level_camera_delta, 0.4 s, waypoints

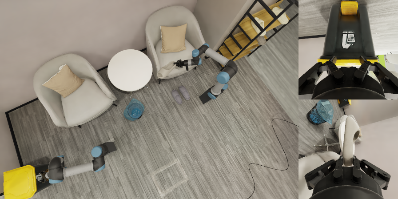R 316 1699 880, -94 34 5, -33 -92 20, 27. L -1336 2052 -455, -87 41 -26, 28 0 -96, 81. Camera 1869, 0 97 25, 100 0 0

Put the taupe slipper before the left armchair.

R341547411508472514473 L500500500500500500499
